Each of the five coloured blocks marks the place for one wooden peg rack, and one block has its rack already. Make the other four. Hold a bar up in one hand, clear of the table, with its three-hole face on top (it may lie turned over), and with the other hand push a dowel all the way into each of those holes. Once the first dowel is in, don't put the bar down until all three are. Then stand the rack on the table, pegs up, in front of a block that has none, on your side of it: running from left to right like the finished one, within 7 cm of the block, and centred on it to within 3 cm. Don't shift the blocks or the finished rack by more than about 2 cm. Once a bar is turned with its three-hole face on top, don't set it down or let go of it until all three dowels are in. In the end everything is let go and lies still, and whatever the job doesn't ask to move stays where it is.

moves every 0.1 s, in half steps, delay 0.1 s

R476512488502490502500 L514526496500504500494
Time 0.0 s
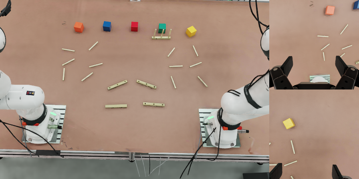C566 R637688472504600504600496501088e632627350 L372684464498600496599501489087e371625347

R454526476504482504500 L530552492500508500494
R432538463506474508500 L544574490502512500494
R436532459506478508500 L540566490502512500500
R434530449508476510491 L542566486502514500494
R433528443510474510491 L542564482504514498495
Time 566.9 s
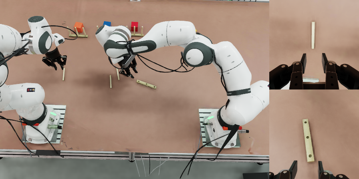C566 R504776397552580469448501415041e573683379 L389767400501598481600500509036e380624321

hold
hold
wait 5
R516520488 L498520500
R530538476 L498538500
R538552472 L498556498500502500500
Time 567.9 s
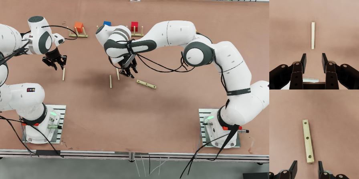C566 R504776396552579469448500414041e574683380 L389768401501598482600500509036e380624323

R540560472502502500500e542486536 L496566496498504500500
R532552480e538496534 L498570494
R520544482 L498568494498504500500
R510530486502506502500 L496550496
R504526488504504502500 L494542496
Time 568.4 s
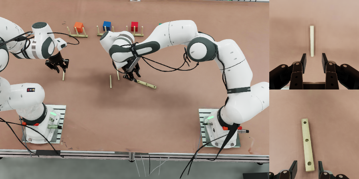C566 R509785394553579468449499414041e577684384 L389778401502598482600499507036e378624335

R502524490504504502500 L492536498
R502518490506504500500e516512518 L490526500
R502516490504504500500e518514520 L490524500
R502514486 L490524500
R508512486 L490518500
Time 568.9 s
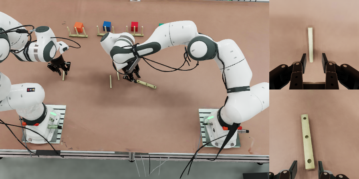C566 R508788394552580469449499414041e578687386 L390785400502598481600499506036e376625344

R508510490 L490518500
R508508490e514510514 L490518500
R506506488e514512514 L490514502
R504504486 L490512502
R504506486 L490510502
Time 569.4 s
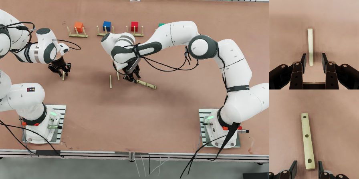C566 R509789394552580468449499414041e580689388 L390788400502598481600500506036e375626348

R506504488 L490508502
R506504488 L490506504
R504502488e512512512 L490504504
R504502488e512516514 L490504504
R504502486 L492502504
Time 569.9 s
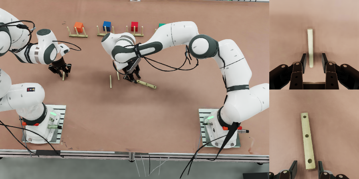C566 R509789394552580469449499414041e581690389 L390789400502598481600500506036e375626350

R504506486 L492502504
R504506488 L492502504
R504504488 L492504504
R502502486e506510506 L490502504
R500500486e506508506 L490502504
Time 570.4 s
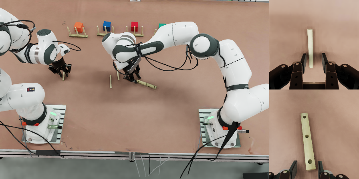C566 R509789394551580468449498414041e582692391 L390790400501598481600500506036e375626350

R500502484 L490502504
R502504486 L490500506
R502504488 L492500506
R502504488 L492500504
R502502488 L492500504
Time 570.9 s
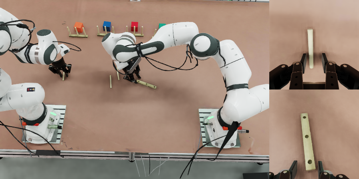C566 R509789394551580468449499414041e582693391 L389790400501598481600500506036e375626351

R500502486 L492500504
R500502486 L492500504
R502502486 L492500504
R502502488 L492500504
R502502488 L496500504
R502502488
R502502488
R502504486 L506500500
